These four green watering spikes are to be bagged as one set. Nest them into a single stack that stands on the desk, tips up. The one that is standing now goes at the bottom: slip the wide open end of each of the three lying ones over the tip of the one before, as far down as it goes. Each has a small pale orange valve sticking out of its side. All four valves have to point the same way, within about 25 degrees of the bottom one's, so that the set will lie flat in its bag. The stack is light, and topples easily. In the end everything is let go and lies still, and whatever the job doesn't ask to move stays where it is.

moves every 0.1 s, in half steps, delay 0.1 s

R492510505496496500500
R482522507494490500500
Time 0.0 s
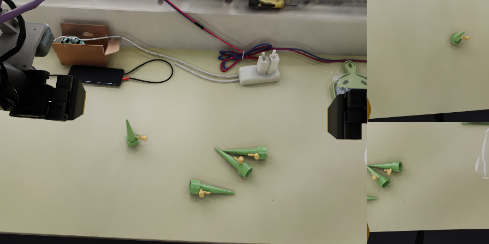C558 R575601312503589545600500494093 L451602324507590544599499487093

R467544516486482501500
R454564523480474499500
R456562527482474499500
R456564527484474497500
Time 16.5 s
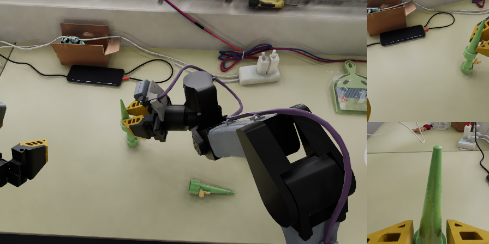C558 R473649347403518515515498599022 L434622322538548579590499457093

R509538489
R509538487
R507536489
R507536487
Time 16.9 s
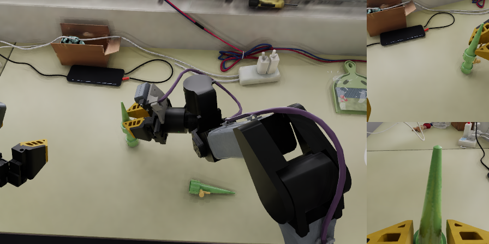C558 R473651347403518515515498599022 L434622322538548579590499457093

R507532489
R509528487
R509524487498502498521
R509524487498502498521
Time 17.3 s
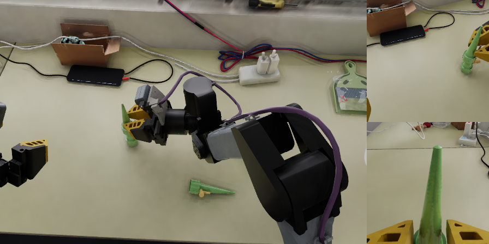C558 R473652347403518515515498599023 L434622322538548579590499457093

R507524489498502498517
R507522489
R506520494
R504514498
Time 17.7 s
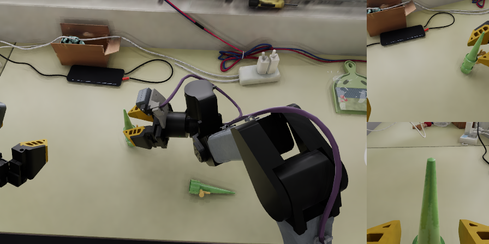C558 R473653345403518515515498599042 L434622322538548579590499457093

R502506500
hold
hold
hold
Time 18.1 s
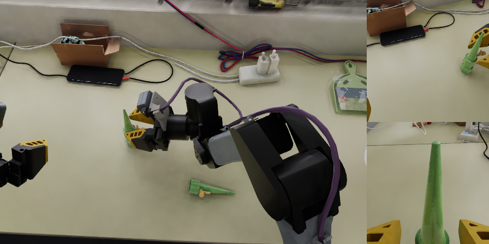C558 R474655345403519515515499599042 L434622322538548579590499457093

hold
R504498500500500496500
R508496499499500492500
R520494497497500480500
R532488496494500470500
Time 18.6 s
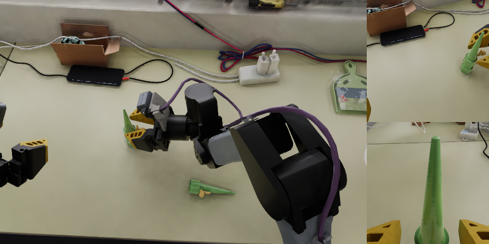C558 R474657345403521516516499599042 L434622322538548579590499457093

R544470495495500464500
R550452496499498462500
R556448496499496458500
R562456492497494454500
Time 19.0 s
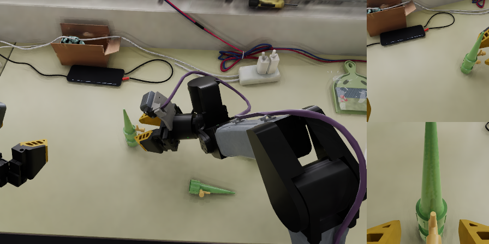C558 R480657344408537515517500599042 L434622322538548579590499457093

R573468481492494450500
R582472472488494449500
R592472465488494445500
R598466465488494445500
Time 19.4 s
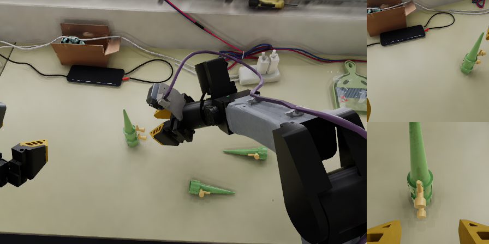C558 R490655345419558514516499599042 L434622322538548579590499457093

R604464462488494443500
R607464458488494443500
R577464460489494459500
R579464458489494459500
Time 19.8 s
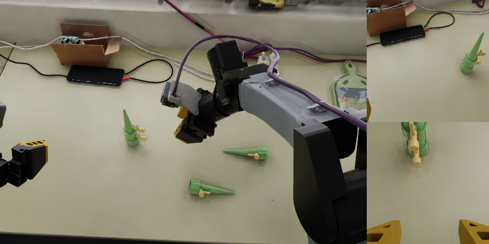C558 R504655345438578511516499599042 L434622322538548579590499457093

R583462460489494455500
R568458467494494466500
R576460468493494462496
R586466464491494457500
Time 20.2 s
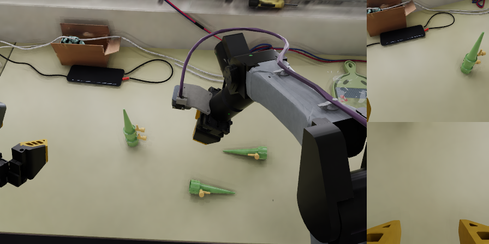C558 R514655343454588507515500599041 L434622322538548579590499457093

R594464465490496449500
R596468467488496447500
R574472465489496459500
R568478465487496461500
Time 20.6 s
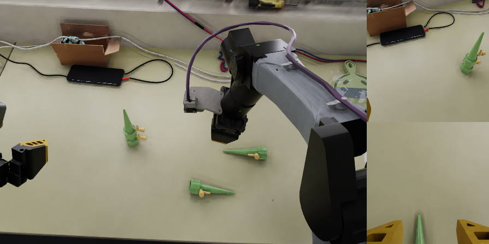C558 R525654342475597506514498599038 L434622322538548579590499457093

R564484465485498463500
R560484468487498465500
R554488470488498467500
R548492470486498471500
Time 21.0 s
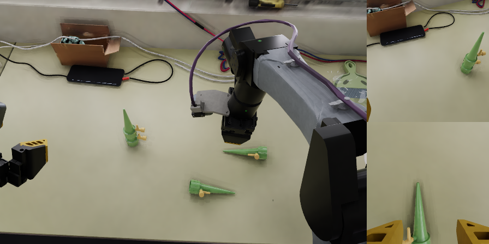C558 R533654341491600505514497599038 L434622322538548579590499457093

R540492471486498473500
R534492471484498477500
R530492474486498479500
R526492474486498479500
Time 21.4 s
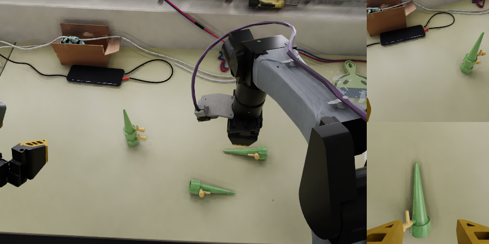C558 R538655340502600503514496599038 L434622322538548579590499457093

R522492472487498481500
R520492472485498483500
R518490473485498485500
R514488473487498489500
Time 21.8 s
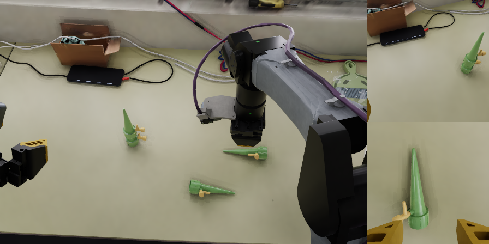C558 R541656340509600503514496599038 L434622322538548579590499457093

R508486475487498493500
R506486473488498495500
R504486474488498495500
R504486474488498495500
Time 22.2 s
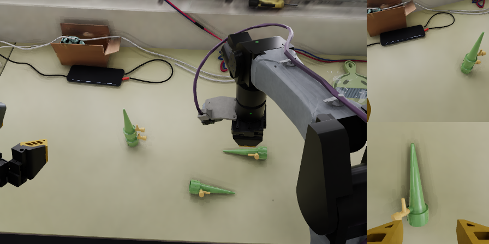C558 R542656340511599502514496599038 L434622322538548579590499457093

R504486476488498497500
R502492478490498497500
R501496480490498497500
R501500484494500498500
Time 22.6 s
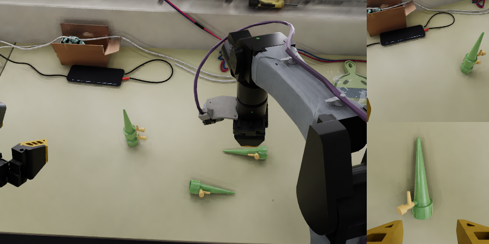C558 R542654338512599499514499599038 L434622322538548579590499457093

R499500492
hold
hold
hold
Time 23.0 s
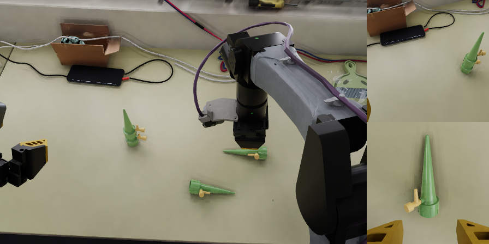C558 R542654337513599497513501599038 L434622322538548579590499457093

R494522500499500486500
R490542499496500472500
R490560499495500458500
R496564502495502454500
R506540506499506464500
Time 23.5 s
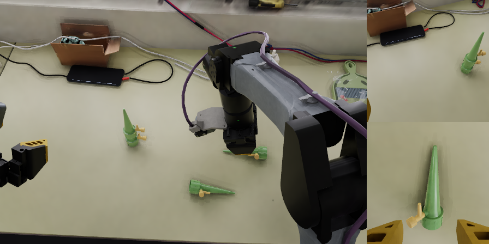C558 R540659336523597494511503599038 L434622322538548579590499457093

R513526511504508474500
R515518509507508481500
R513520507505506484500
R506524506503504486500
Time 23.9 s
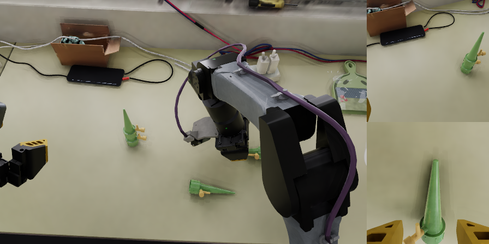C558 R540666336537593492512503599038 L434622322538548579590499457093

R504526506503502488500
R502524506503502490500
R503522508503502492500
R503524508505502492500
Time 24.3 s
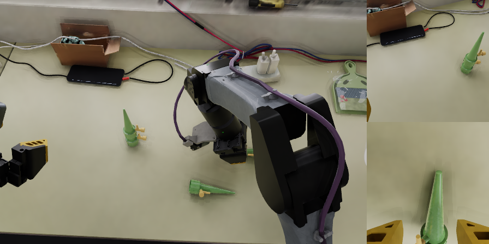C558 R540670335543590491513504599038 L434622322538548579590499457093

R503524510505502492500
R503518510506502494500
R503514508506502496500
R503510510506502498500
